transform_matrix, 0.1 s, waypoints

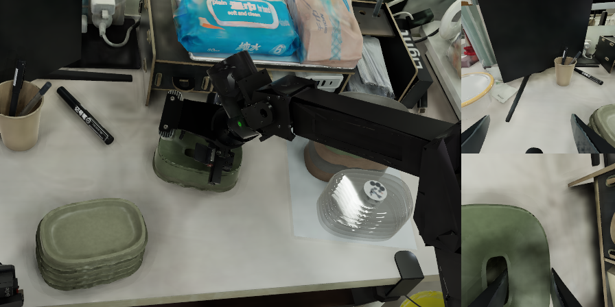R 489 -30 38, 47 17 -86, 87 -26 43, 41. L 244 329 142, 98 13 -13, 12 -99 -4, 88. Camera -105 192 772, 59 -27 -76, -17 -96 21
right matrix: 0.149 0.868 0.475 0.489 0.951 -0.257 0.173 -0.030 0.272 0.426 -0.863 0.038; gripper: 0.041
left matrix: 0.131 0.121 0.984 0.244 -0.024 -0.992 0.125 0.329 0.991 -0.040 -0.127 0.142; gripper: 0.088

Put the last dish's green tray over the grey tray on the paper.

right matrix: 0.159 0.860 0.485 0.483 0.947 -0.272 0.171 -0.053 0.279 0.432 -0.857 0.094; gripper: 0.026
left matrix: 0.130 0.120 0.984 0.244 -0.024 -0.992 0.124 0.328 0.991 -0.040 -0.126 0.143
